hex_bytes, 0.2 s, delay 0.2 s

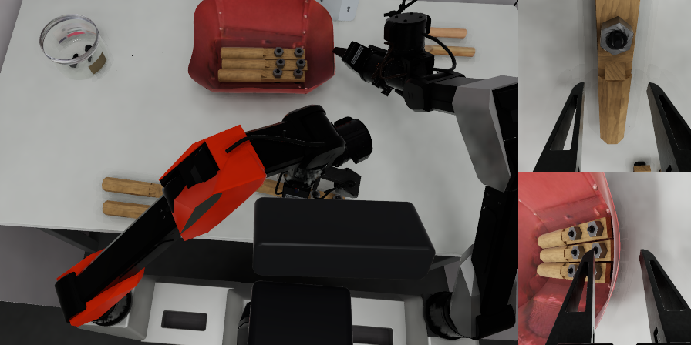R 182 718 529, -51 51 69, 71 71 0, 31. L 79 760 254, 1 100 0, -24 0 -97, 46. Camera 800, 1 94 35, 100 -1 0

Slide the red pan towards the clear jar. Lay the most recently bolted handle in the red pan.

802809844800800800B5F7FE8058548008008008D2
